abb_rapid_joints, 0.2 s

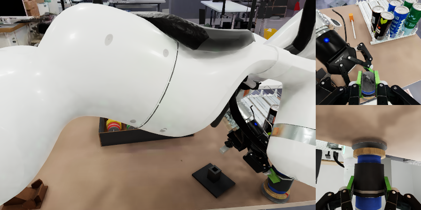R joints 4 7 23 -129 -9 79 -4, 256 -324 78, -69 -48 -54, 58 -82 0, 58. L joints -69 31 -16 -88 68 121 -102, 253 -325 155, 74 -21 -64, -27 -96 0, 22. Camera -149 53 564, 85 -7 -52, -8 -100 0
T_ROB_R: MoveAbsJ [3.6,7.3,23.3,-129.3,-8.7,78.8,-4.0], vmax, fine, tool0;
T_ROB_R: g_MoveTo 58.2;
T_ROB_L: MoveAbsJ [-68.8,30.8,-16.4,-88.3,67.6,121.0,-102.2], vmax, fine, tool0;
T_ROB_L: g_MoveTo 22.4;

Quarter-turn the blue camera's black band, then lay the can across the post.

T_ROB_R: MoveAbsJ [3.6,7.3,23.4,-129.4,-9.0,78.8,-4.2], vmax, fine, tool0;
T_ROB_R: g_MoveTo 57.6;
T_ROB_L: g_MoveTo 24.1;
